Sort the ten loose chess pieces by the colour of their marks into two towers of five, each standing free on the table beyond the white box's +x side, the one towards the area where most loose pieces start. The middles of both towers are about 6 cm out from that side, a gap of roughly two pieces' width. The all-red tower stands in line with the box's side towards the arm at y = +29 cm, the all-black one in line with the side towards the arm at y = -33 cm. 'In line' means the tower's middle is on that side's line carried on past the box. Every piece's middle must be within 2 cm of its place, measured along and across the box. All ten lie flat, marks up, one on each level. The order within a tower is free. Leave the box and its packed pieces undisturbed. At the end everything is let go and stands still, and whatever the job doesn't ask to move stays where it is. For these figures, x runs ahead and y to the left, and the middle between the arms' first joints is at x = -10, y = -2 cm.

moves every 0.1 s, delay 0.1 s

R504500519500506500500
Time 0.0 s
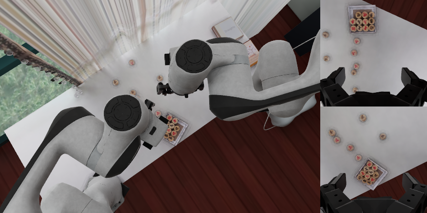C583 R513692291499600499599501511085e632607305 L482689264503600501448502415085e419608161

R508500537500513500500
R518500559501519500500 L503515503500500501460
R524500565501523500500 L506531507500501501460
R530500565501524499500 L511553512500501501461
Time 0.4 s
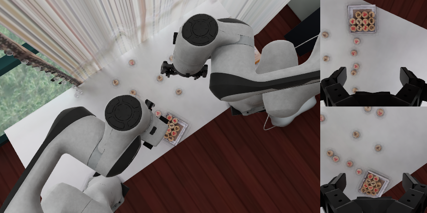C583 R518692308499600499599500487085e637610301 L483692264502600501447502415076e421607164

R532500562500524499500 L514561515500501501471
R536500556501524500500 L515563515500502501481
R539500553501524500500 L515561515500502501490
R544501548501524500500 L514561515
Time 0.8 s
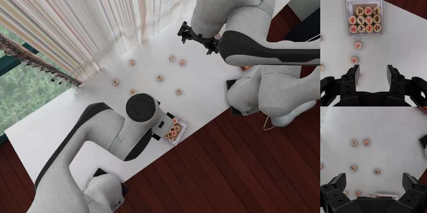C583 R532692334500600500588500452085e643615292 L488717269501600500446500416042e431601180

R544500545500524500500 L513562515
R547500541500524500500 L514562514500501500500
R549500538501524499500 L515561515500502500500
R544501529501520499500 L514552514
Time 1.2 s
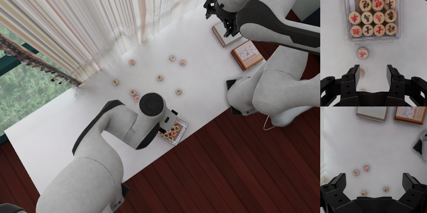C583 R551692353500600500564500423085e646619280 L493743275500600500444500417042e447601204

R537501522500517500500 L511545512
R524501514500511500500 L508528507
R516500509500507500500 L506517505501501500500
R506499503 L503506502
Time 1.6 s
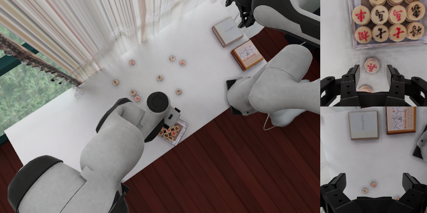C583 R565692362500600500545500411085e645622272 L496760279500600500443500418042e458607221

R503499501 L501502500
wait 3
L499504500
L499506500
L499508500
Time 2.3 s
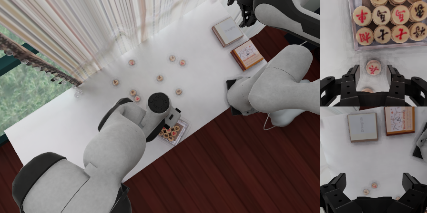C583 R566692362500600500543500410085e645622272 L497761279500600500443500418042e459608223

L500507500
L501507500
L501506501
L501505501
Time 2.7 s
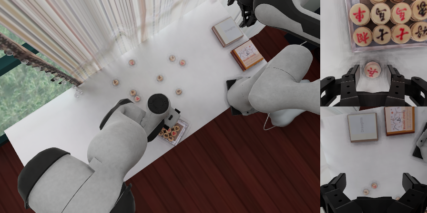C583 R566692362500600500544500410085e645622272 L496764279500600500443500418042e460609225

L500503501
L500503500
L500504500
L501504501
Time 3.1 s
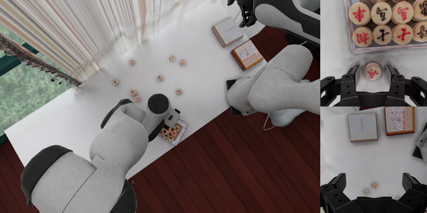C583 R566692362500600500544500410085e645622272 L496765279500600500443500418042e461610226

L501504501
L500500500
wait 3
L500498500500500500460
L501495501500500500460
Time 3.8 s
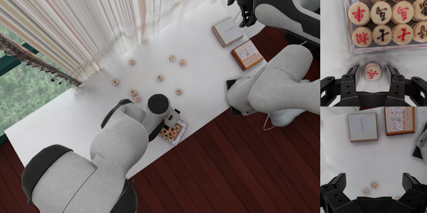C583 R566692362500600500544500410085e645622272 L496765279500600500443500418040e461610226

L501494501500500500463
L500494500499500500472
L493491493499500500478
L486489486499500500478
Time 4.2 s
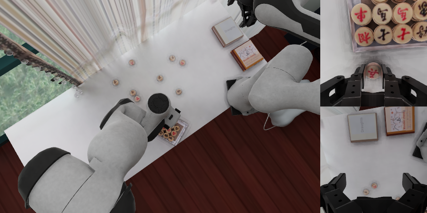C583 R566692362500600500544500410085e645622272 L496763279500600500443500418023e460609224

L475489475500500500478
L469493470
L470498472
L475501478
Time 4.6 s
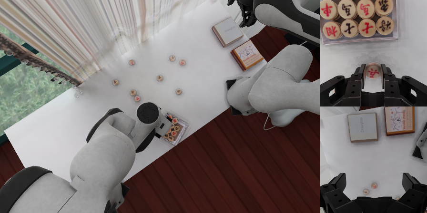C583 R566692362500600500544500410085e645622272 L486760269500600500443500418023e454604216

L485502487
L491503492
L496501498
hold
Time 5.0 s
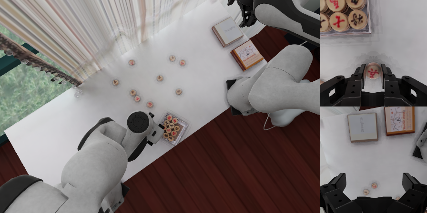C583 R566692362500600500544500410085e645622272 L481761263500600500443500418023e452603214

hold
hold
L500504501
L500508500
L500510500
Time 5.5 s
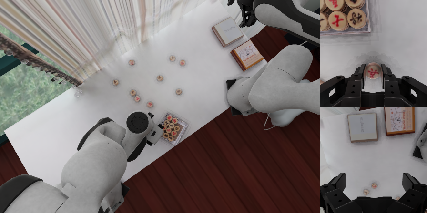C583 R566692362500600500544500410085e645622272 L480762263500600500443500418023e452603214

L500507501
L501503501500500500520
L500501500500500500520
L500494500500500500520
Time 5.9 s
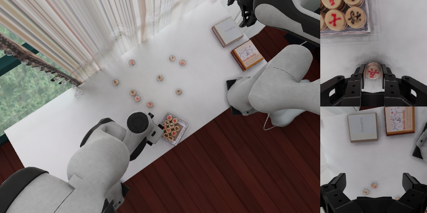C583 R566692362500600500544500410085e645622272 L480764263500600500443500418027e453604216

L500486500500500500511
L503484511
L505488522
L509496540
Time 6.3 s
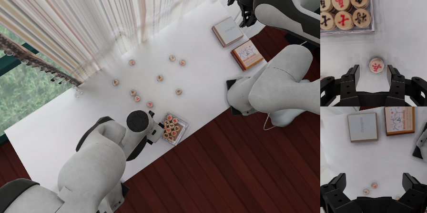C583 R566692362500600500544500410085e645622272 L481759266500600501443501418042e451603213

L512500549
L512504546
L510507537
L506507522
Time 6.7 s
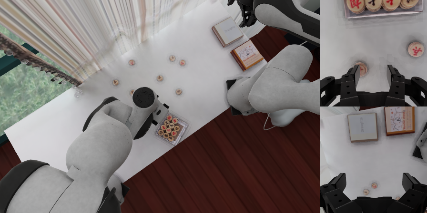C583 R566692362500600500544500410085e645622272 L485759285500600501443501418042e454606221

L504505514
L502502505
hold
hold
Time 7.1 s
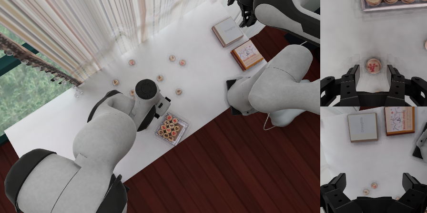C583 R566692362500600500544500410085e645622272 L486760290500600501443500418042e456608226

hold
L501506499
L501511499
L501512500
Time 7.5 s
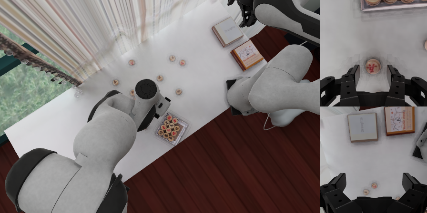C583 R566692362500600500544500410085e645622272 L486761290500600500443500418042e457609226

L502509500
L501503500500500499460
L501501500500500499460
L500499500500500500462
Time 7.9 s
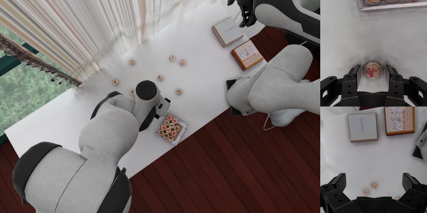C583 R566692362500600500544500410085e645622272 L486764290500600500443500418033e458610229

L501497500500500500472
L498489489500500500478
L495482478500500500478
L490482459500500500478
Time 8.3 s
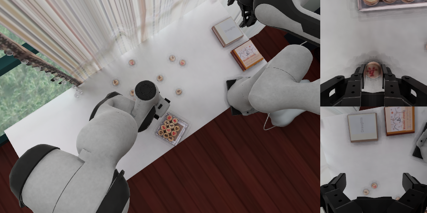C583 R566692362500600500544500410085e645622272 L486762288500600500443500418023e456609226

L488487449
L488496452
L491500461
L495503476
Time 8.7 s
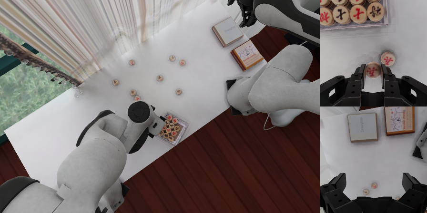C583 R566692362500600500544500410085e645622272 L481758269500600500443500418023e451603213

L498503484
L500501494
L500500498
hold
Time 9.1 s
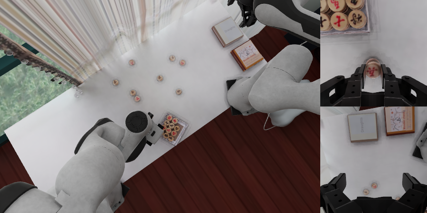C583 R566692362500600500544500410085e645622272 L480759263500600500443500418023e450602211

hold
L500503501
L500508501
L500509501
L500507501
L500502501500500500520
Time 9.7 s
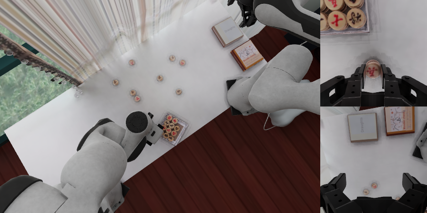C583 R566692362500600500544500410085e645622272 L480761263500600500443500418023e451603214

L500501500500500500520
L500494500500500500520
L500486500500500500511
L490485514
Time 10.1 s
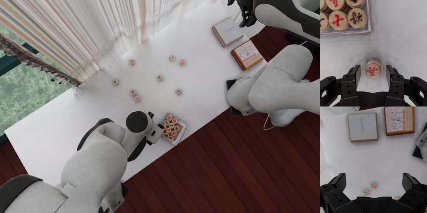C583 R566692362500600500544500410085e645622272 L480760264500600500443500418041e451603214

L481489526
L468498545
L465500554
L464502558
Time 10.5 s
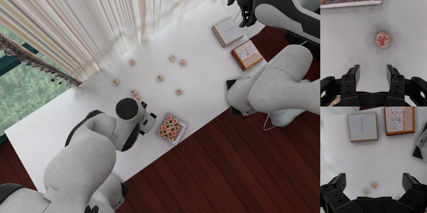C583 R566692362500600500544500410085e645622272 L471756277501600501443501418042e447603214

L465503557
L467505555
L466507555
L470508548
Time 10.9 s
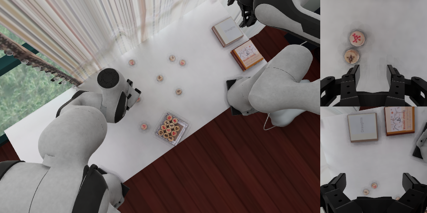C583 R566692362500600500544500410085e645622272 L455757301500600500443501418042e447607226

L476509541
L487506526
L492505516
L498502505
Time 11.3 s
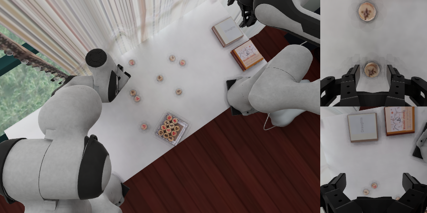C583 R566692362500600500544500410085e645622272 L446760315500600500443500418042e446613237

hold
hold
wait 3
L499506500
L498511501
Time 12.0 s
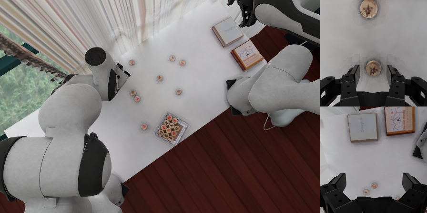C583 R566692362500600500544500410085e645622272 L445760316500600500443500418042e446614238

L499512501
L501508502
L501502501501500500460
L500501501500500500460
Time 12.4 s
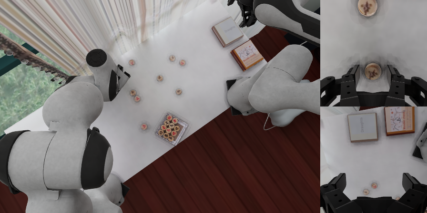C583 R566692362500600500544500410085e645622272 L445764316500600500443500418040e446616241

L499499500500500500463
L500496500500500500472
L512491493500500500478
L524487485500500500478
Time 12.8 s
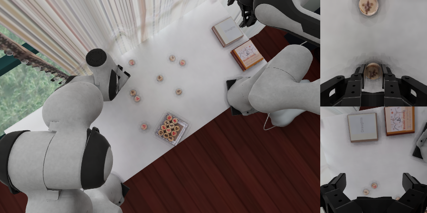C583 R566692362500600500544500410085e645622272 L445763316501600500443500418022e447615240

L542488474500500500478
L550492469
L552496467
L551497469
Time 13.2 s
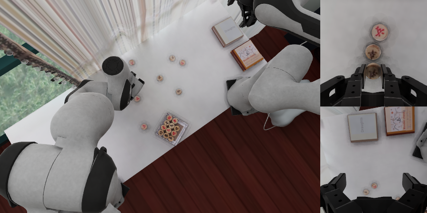C583 R566692362500600500544500410085e645622272 L463760306501600499443500418022e451611232

L550499469
L550501470
L544503473
L537504478
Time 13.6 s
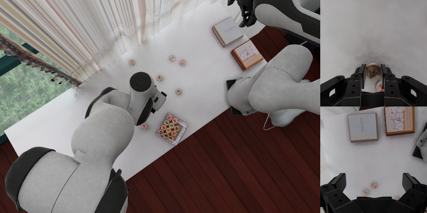C583 R566692362500600500544500410085e645622272 L485760293501600499443500418022e457609227

L522503487
L513503492
L504502498
hold
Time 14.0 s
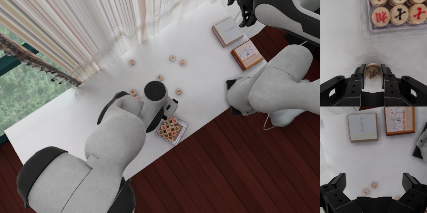C583 R566692362500600500544500410085e645622272 L494761288501600499443500418022e460609226

hold
hold
L500505500
L500509500
L501509500
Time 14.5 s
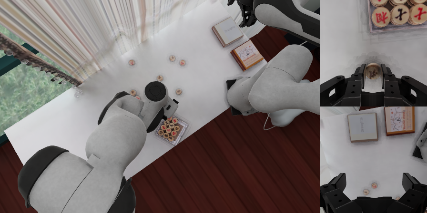C583 R566692362500600500544500410085e645622272 L494762288501600500443500418022e461610226

L501506500
L501501500500500500520
L500501500500500500520
L500493500500500500520
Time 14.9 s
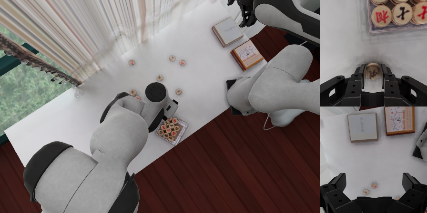C583 R566692362500600500544500410085e645622272 L495764288500600500443500418027e462611228

L500486500500500500511
L512482507
L523485514
L541495526
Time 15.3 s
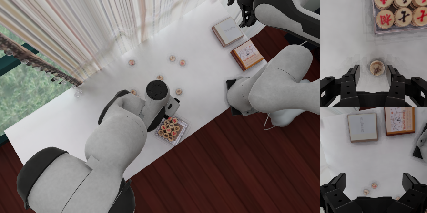C583 R566692362500600500544500410085e645622272 L498759290501600500443501418042e461610226

L549501532
L546505531
L537505525
L522504515
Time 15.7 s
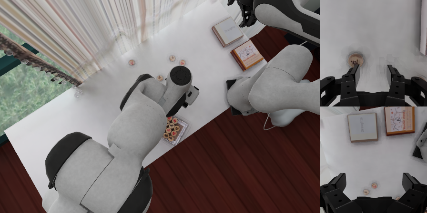C583 R566692362500600500544500410085e645622272 L516759302501600500443500418042e469616232

L513503510
L505502503
hold
hold
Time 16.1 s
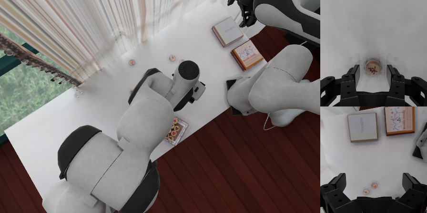C583 R566692362500600500544500410085e645622272 L521761306501600500443500418042e472620235

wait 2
L500504500
L501509501
L501511502
L501509502
L501503501501500500460
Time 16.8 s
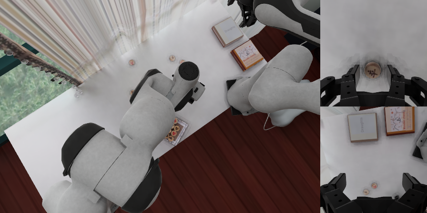C583 R566692362500600500544500410085e645622272 L521764306500600499443500418042e473621237

L500501501501500500460
L500498500500500500462
L499496500500500500472
L488488493500500500478
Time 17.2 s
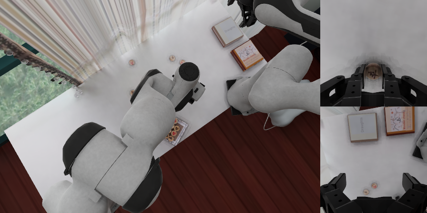C583 R566692362500600500544500410085e645622272 L521764306500600500443500418022e473621236

L477482486500500500478
L458482473500500500478
L449487467
L451497468
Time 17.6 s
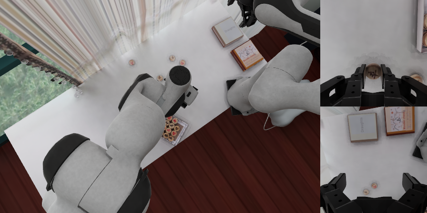C583 R566692362500600500544500410085e645622272 L510758298500600499443499418022e467614230

L460501474
L477503485
L485503490
L495501497
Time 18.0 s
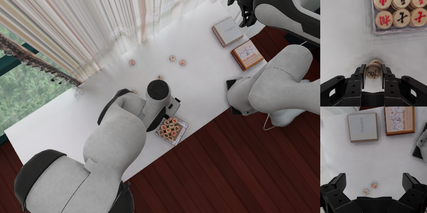C583 R566692362500600500544500410085e645622272 L495758288500600500443500418022e460609224

L498500499
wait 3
L500504500
L500508500
L501510500
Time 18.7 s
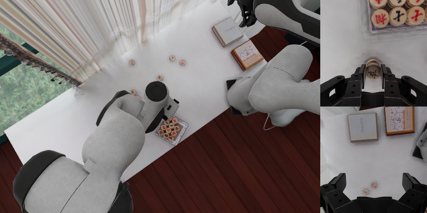C583 R566692362500600500544500410085e645622272 L495759288500600500443500418022e459609224

L501507501
L502503501500500500520
L501501501500500500520
L500494500500500500520
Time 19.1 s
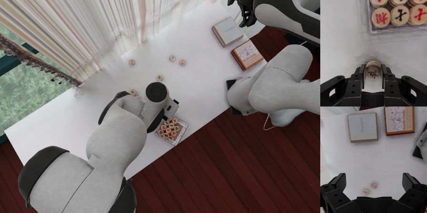C583 R566692362500600500544500410085e645622272 L495761288500600500443500418026e460609226

L500487500500500500511
L508485513
L515490527
L527498546
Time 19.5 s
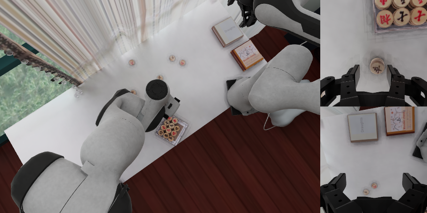C583 R566692362500600500544500410085e645622272 L497756291501600501443501418042e460609225

L533502556
L535503560
L534503558
L534506556
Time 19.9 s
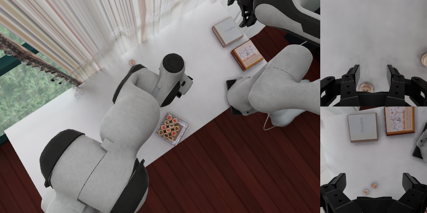C583 R566692362500600500544500410085e645622272 L510756314500600501443501418042e467618236

L534507557
L530509550
L525509543
L517507527
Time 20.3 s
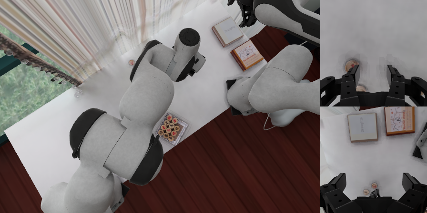C583 R566692362500600500544500410085e645622272 L522759336500600501443501418042e474632247

L511505517
L504502506
L502501502
hold
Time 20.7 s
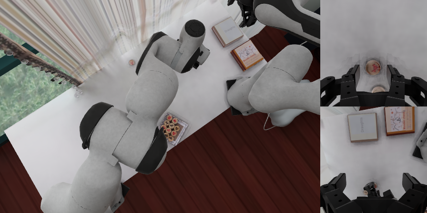C583 R566692362500600500544500410085e645622272 L526760342500600501443500418042e476639252

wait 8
L499505501
L499510501
L499511501
L501508501
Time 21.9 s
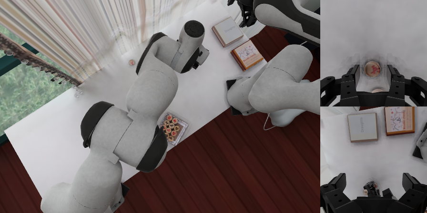C583 R566692362500600500544500410085e645622272 L525763342500600500443500418042e476640252

L501502501500500499460
L500500501500500500460
L499498500500500500463
L500496500500500500472
